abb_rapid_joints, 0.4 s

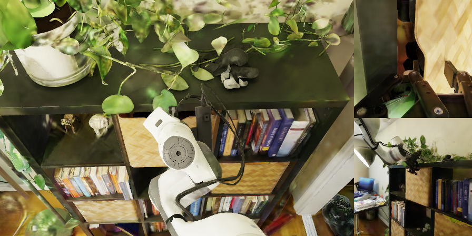R joints 16 -18 -10 -137 -31 164 -58, 603 75 290, 72 -2 -70, -70 0 -72, 39. Camera 41 106 1076, 60 -4 -80, -7 -100 0
MoveAbsJ [16.2,-17.9,-9.5,-137.3,-31.3,164.1,-57.7], vmax, fine, tool0;
g_MoveTo 39.2;

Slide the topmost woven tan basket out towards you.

MoveAbsJ [14.5,-17.9,-8.1,-137.3,-31.9,164.2,-55.6], vmax, fine, tool0;
g_MoveTo 39.3;
